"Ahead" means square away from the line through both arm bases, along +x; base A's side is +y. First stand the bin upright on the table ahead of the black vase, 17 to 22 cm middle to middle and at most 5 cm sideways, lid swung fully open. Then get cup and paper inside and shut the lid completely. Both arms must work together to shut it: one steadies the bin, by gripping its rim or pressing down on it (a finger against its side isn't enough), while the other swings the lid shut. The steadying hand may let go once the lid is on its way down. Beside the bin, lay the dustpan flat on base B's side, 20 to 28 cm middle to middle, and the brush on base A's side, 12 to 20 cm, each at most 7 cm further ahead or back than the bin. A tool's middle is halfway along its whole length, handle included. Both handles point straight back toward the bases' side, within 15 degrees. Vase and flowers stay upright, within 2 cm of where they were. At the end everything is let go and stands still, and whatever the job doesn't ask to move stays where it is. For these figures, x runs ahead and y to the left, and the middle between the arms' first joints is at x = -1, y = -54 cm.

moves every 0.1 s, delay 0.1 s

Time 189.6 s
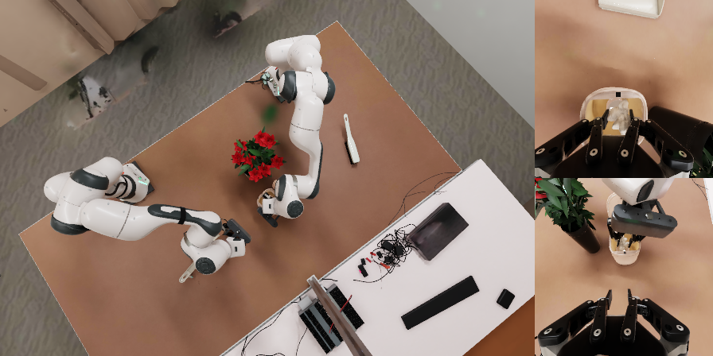C582 R469814237525592530571504430036e352709265 L502841269472595511431472567046e538735372

L503501508
L503501508
L503500508
L504498507
L504496506
L504494504
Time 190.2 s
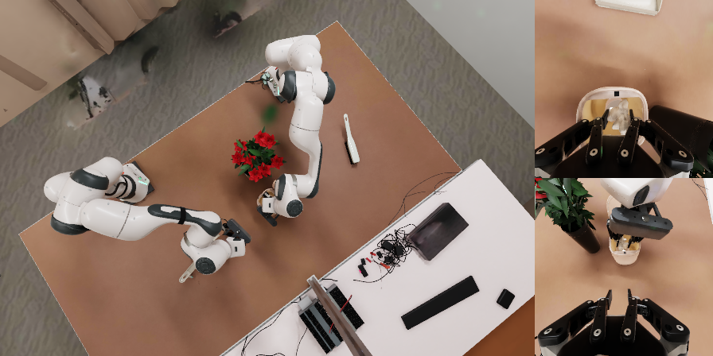C582 R469814237525592530571504430036e352709265 L502843270472595512433472569046e538734373

L502495503
L500496502
L499498501
hold
hold
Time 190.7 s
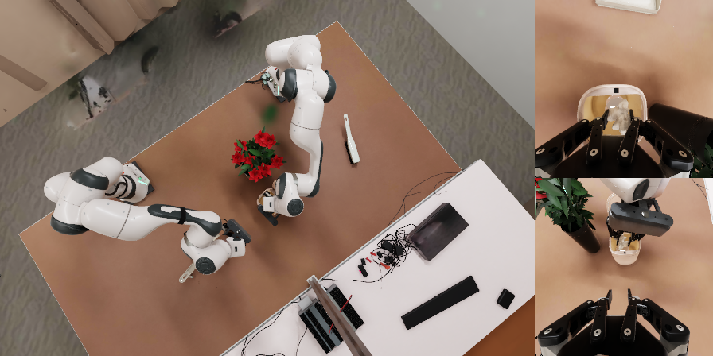C582 R469814237525592530571504430036e352709265 L502842271472595511433472569046e539733373

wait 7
L501500501501500500514
L501500501501500500511
L501500501501500500511
L501500501501500500505
hold
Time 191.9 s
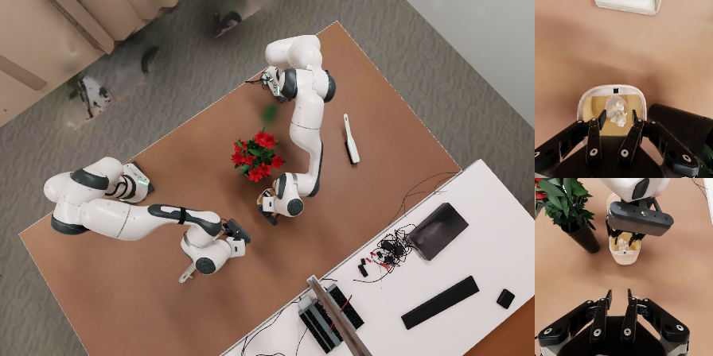C582 R469814237525592530571504430036e352709265 L502841271472595511433472569057e539733374

hold
hold
hold
hold
hold
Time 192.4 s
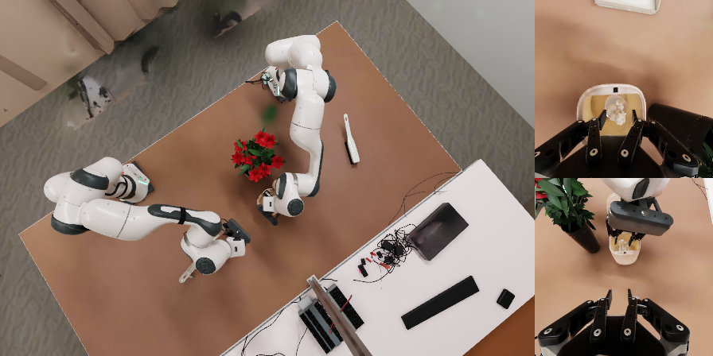C582 R469814237525592530571504430036e352709265 L502841271472595512433472569057e539733374

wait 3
L500485497
L500470496
R509504512503500497500 L502458496500498501493
R517508524505500494500 L505451497500497502493
R521511531507500492500 L506456499500496503494
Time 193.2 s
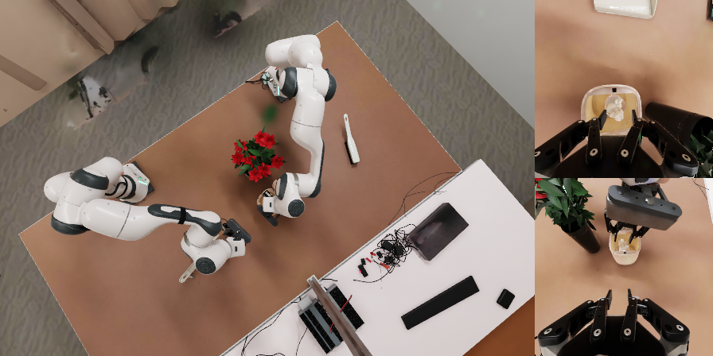C582 R469814238525592531571504430036e352709265 L503834270472595512434471569053e539732375

R526514536509500490500 L509457500501494507481
R527517537509500488500 L510458501501491511481
R528518536509500488500 L510457501501489514483
R527518536509500487500 L512455502501489515479
R527517536509500487500 L513454503501489515480
